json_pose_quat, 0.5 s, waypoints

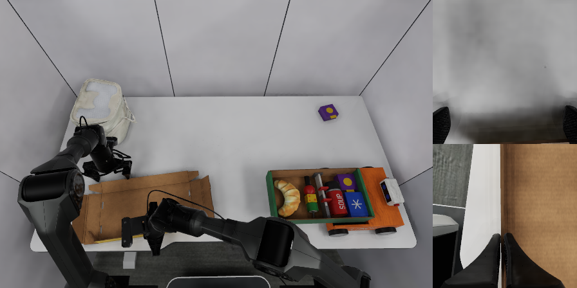R 158 217 41, -2 39 -92, 99 14 4, 3. L 350 366 15, -18 1 -98, 4 -100 -2, 98. Camera 10 19 856, 49 -1 -87, -1 -100 0
{"right": {"position": [0.158, 0.217, 0.041], "rotation": [0.138, -0.641, -0.741, -0.146], "gripper": 0.003}, "left": {"position": [0.350, 0.366, 0.015], "rotation": [0.007, -0.996, -0.022, 0.090], "gripper": 0.098}}

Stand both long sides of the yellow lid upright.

{"right": {"position": [0.153, 0.203, 0.015], "rotation": [0.124, -0.644, -0.746, -0.114], "gripper": 0.000}, "left": {"position": [0.311, 0.361, 0.023], "rotation": [0.011, -0.996, -0.014, 0.088], "gripper": 0.099}}
